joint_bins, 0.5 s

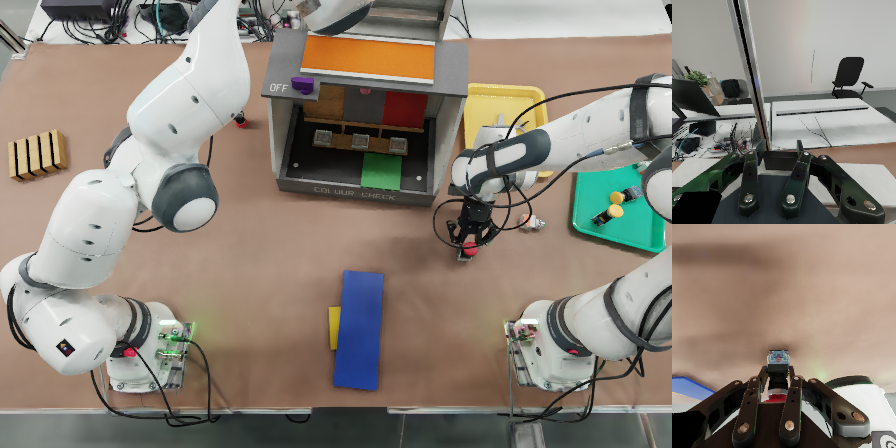R joints 24 12 4 -149 24 125 13, 198 -335 41, -64 4 -76, -7 -100 0, 35. L joints -45 52 -8 -31 53 128 -57, 716 -71 520, 88 -10 -47, -11 -99 1, 50. Camera -88 16 1042, 35 1 -94, 0 -100 -1

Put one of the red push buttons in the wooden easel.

128 129 128 128 128 128 128 0 128 127 128 126 129 129 128 199
